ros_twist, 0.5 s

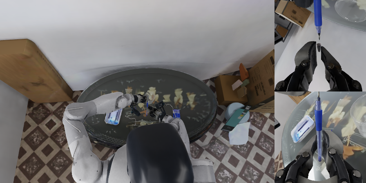R 431 -38 153, 57 77 -27, 60 -62 -51, 8. L 492 -27 225, 32 -77 -55, 60 61 -51, 6. Camera 19 53 1379, 41 0 -91, 3 -100 2

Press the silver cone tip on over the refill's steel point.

right_twist: {linear: {x: 0.000, y: 0.000, z: 0.000}, angular: {x: 0.00, y: 0.00, z: 0.00}}
right_gripper: {position: 0.000}
left_twist: {linear: {x: -0.028, y: 0.001, z: -0.032}, angular: {x: 0.00, y: 0.00, z: 0.01}}
left_gripper: {position: 0.000}
